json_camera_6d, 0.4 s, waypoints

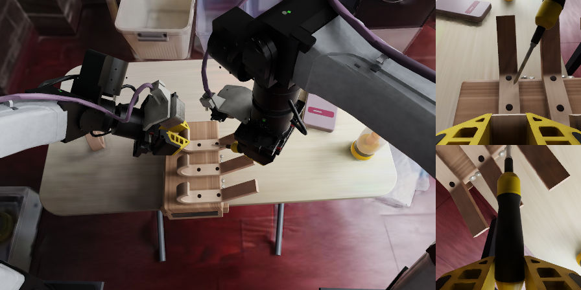R 77 4 511, 3 48 88, 53 -75 39, 21. L -68 -18 604, 84 22 49, 5 88 -46, 24. Camera 635, -1 -46 -89
{"right": {"position": [0.077, 0.004, 0.511], "rotation": [-0.850, -0.449, 0.274, 0.526, -0.754, 0.393], "gripper": 0.021}, "left": {"position": [-0.068, -0.018, 0.604], "rotation": [0.537, -0.414, -0.735, 0.046, 0.884, -0.464], "gripper": 0.024}}

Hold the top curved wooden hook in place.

{"right": {"position": [0.077, 0.008, 0.526], "rotation": [-0.851, -0.456, 0.261, 0.525, -0.757, 0.389], "gripper": 0.000}, "left": {"position": [-0.069, -0.016, 0.605], "rotation": [0.549, -0.423, -0.721, 0.054, 0.879, -0.475], "gripper": 0.016}}
